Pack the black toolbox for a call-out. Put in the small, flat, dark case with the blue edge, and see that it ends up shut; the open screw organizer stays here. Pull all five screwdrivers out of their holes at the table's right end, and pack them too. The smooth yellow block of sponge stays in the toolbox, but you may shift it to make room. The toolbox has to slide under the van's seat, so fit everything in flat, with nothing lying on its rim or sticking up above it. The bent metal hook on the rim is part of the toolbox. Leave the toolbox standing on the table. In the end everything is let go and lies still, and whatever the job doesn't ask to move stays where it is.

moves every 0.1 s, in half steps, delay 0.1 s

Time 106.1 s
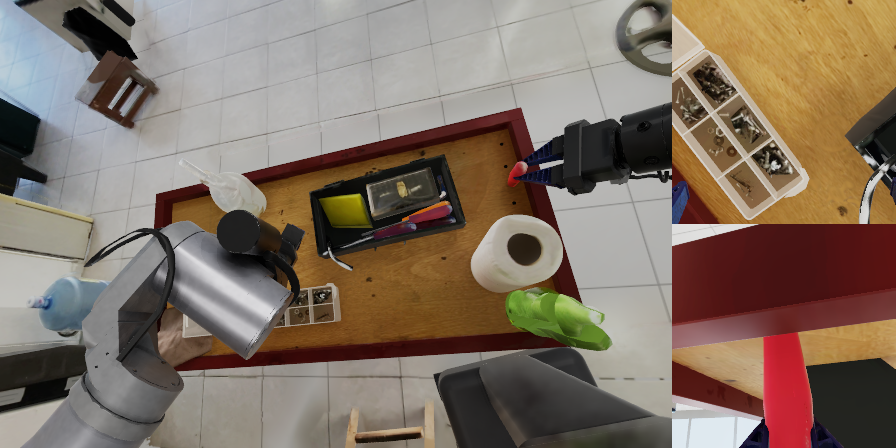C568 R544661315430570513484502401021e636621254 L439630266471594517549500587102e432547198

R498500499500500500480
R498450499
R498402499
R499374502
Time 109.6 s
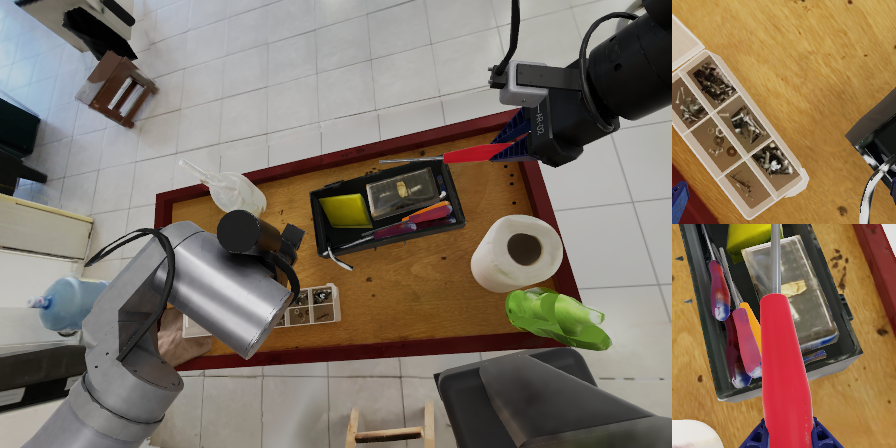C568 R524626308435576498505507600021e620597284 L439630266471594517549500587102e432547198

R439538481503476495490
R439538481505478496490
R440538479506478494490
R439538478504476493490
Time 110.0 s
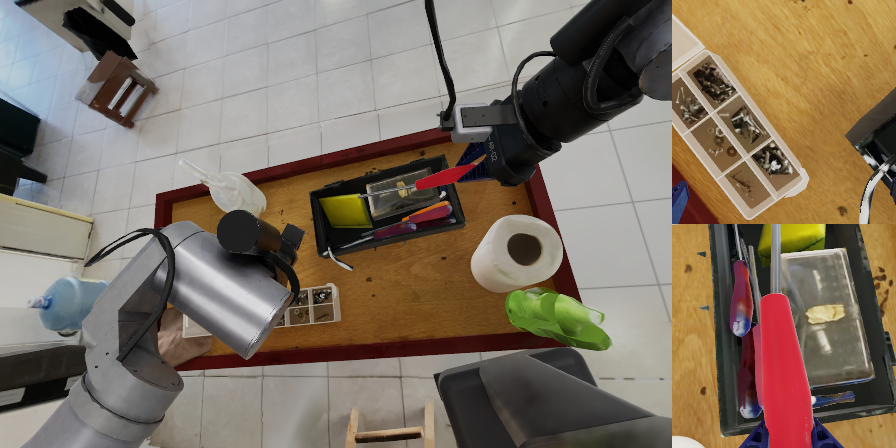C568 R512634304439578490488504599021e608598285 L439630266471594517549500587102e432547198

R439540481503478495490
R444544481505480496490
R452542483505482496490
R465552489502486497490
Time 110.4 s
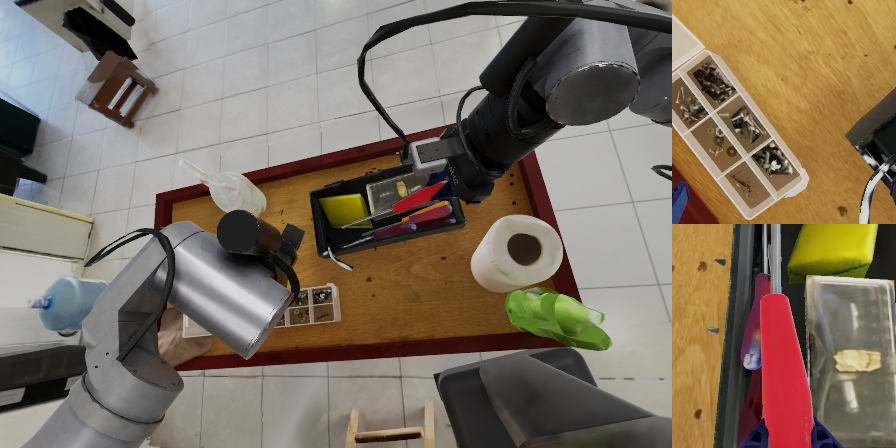C568 R501643300443581483473501596021e597599285 L439630266471594517549500587102e432547198

R476564493502492497490
R487554495
R480534491
R467520492
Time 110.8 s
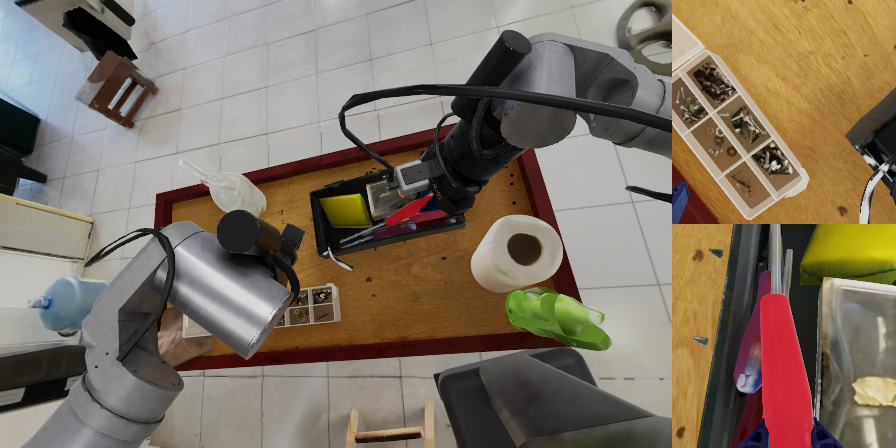C568 R497652299445582482470501595021e591600283 L439630266471594517549500587102e432547198

R461518491
R462516494
R477516496
R490516497
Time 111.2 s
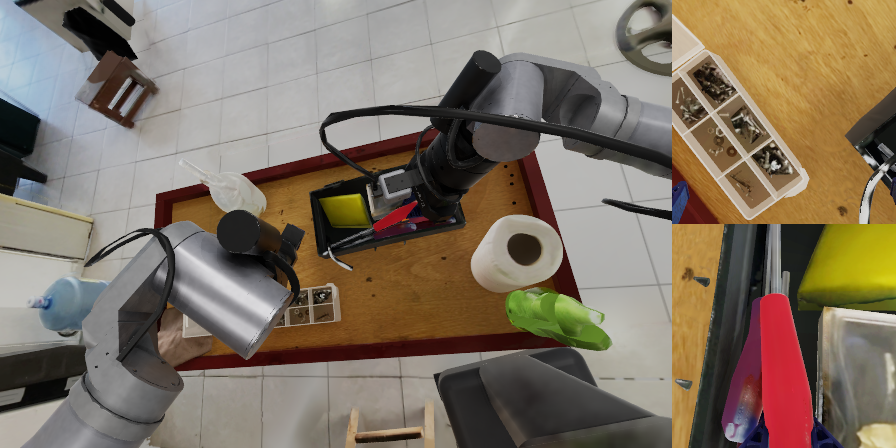C568 R491656297445582481469501595021e586600282 L439630266471594517549500587102e432547198

R497510501500498500514
R499506497500498500507e501492505
R498500499500500500505e503492506
hold
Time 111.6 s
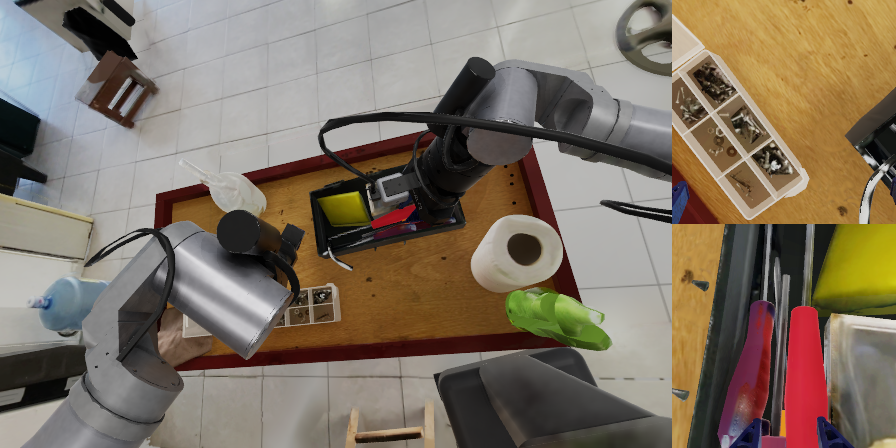C568 R491657297445581481469501595028e586600282 L439630266471594517549500587102e432547198

hold
hold
hold
R511460504
R525420508
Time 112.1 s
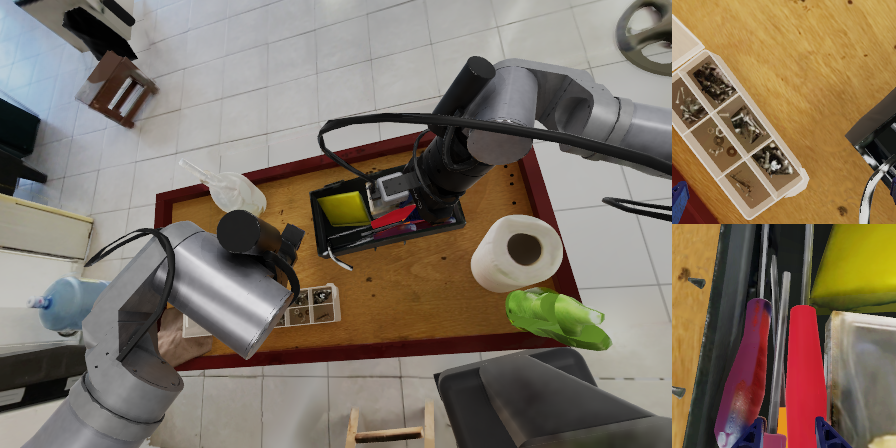C568 R492655297446582481469502595028e587598283 L439630266471594517549500587102e432547198

R534398517501500503520
R536402514501500503520
R539404516502500501540
R541404517502498501530
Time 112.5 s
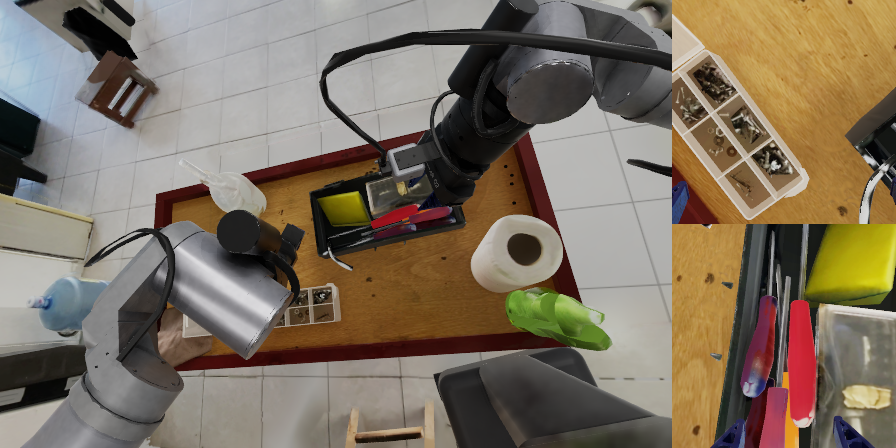C568 R499635300446582481469502595059e593592288 L439630266471594517549500587102e432547198

R543406518502500501540
R544406519502500501530
R526444511502500501518
R506480506502500501505
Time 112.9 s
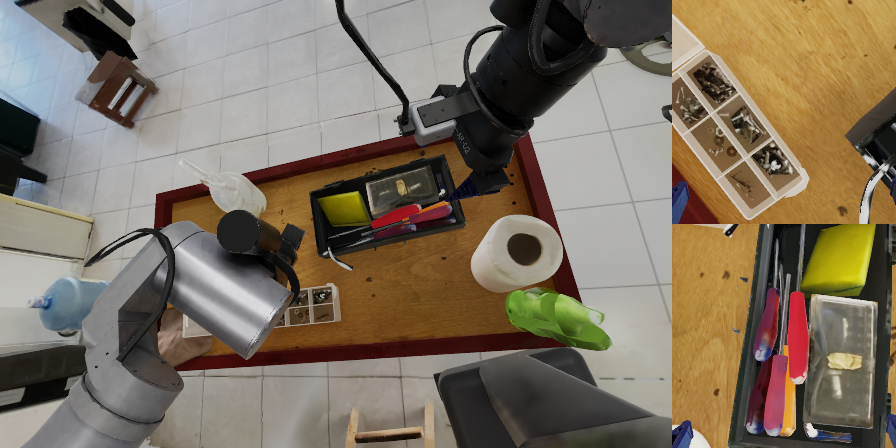C568 R507619303445582482469501595102e597585291 L439630266471594517549500587102e432547198

hold
hold
hold
hold
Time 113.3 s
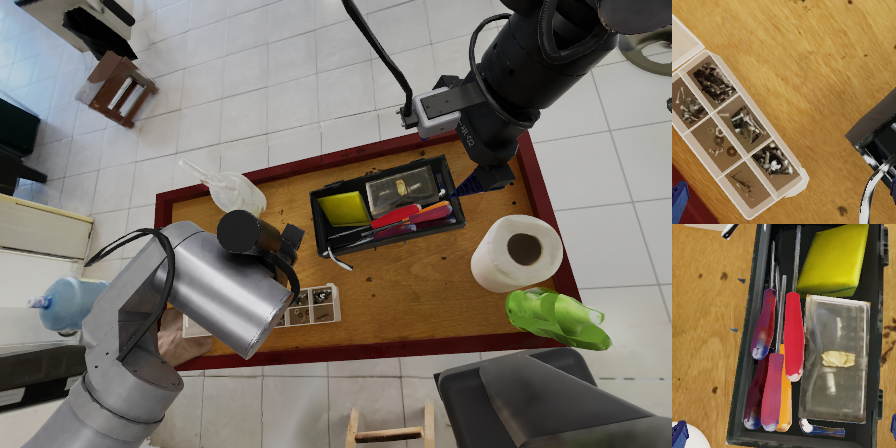C568 R507619303445582482469501595103e597584291 L439630266471594517549500587102e432547198

hold
hold
hold
hold
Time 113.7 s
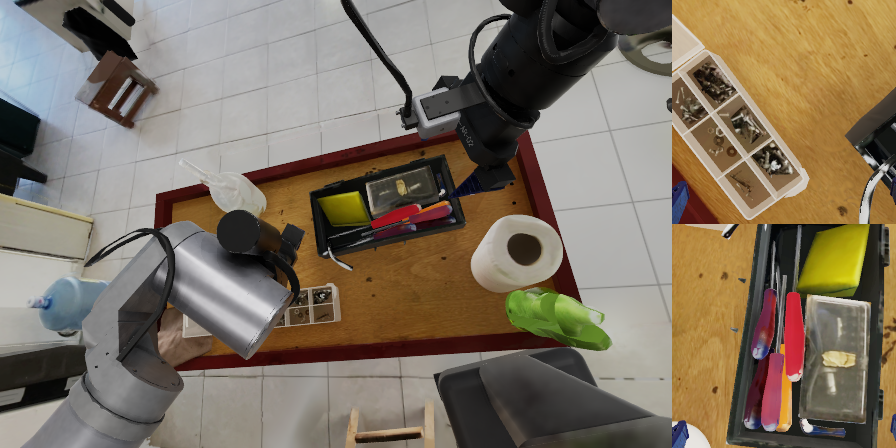C568 R507619303445582481469501595103e597584291 L439630266471594517549500587102e432547198

hold
hold
hold
hold
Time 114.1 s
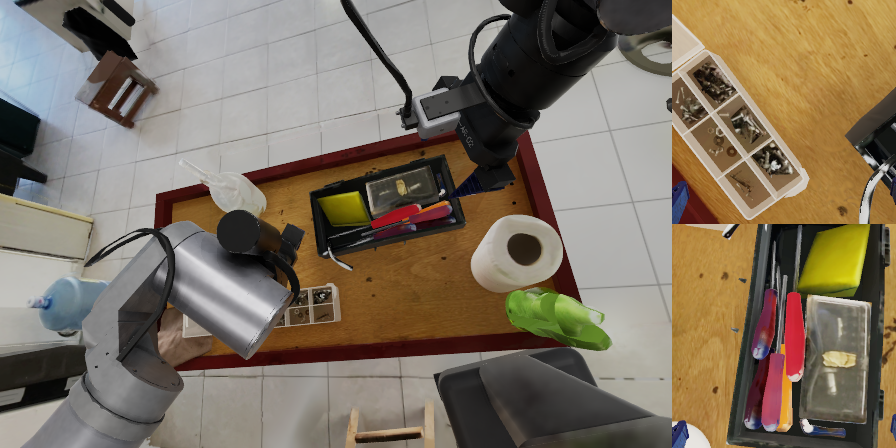C568 R507619303445582481469501595103e597584291 L439630266471594517549500587102e432547198

done
